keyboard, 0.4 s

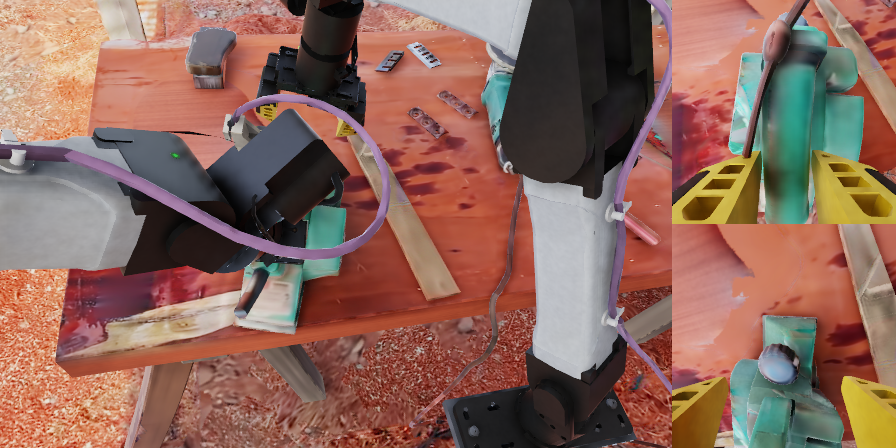R 4 433 488, -11 98 15, 99 12 -6, 81. L -35 433 315, 10 77 63, 99 -7 -8, 32. Camera 556, 8 80 59, 100 -10 0

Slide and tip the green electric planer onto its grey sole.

R> a5 f18 s6 q2 x14 L> d4 r6 w2 i1 l3 z19
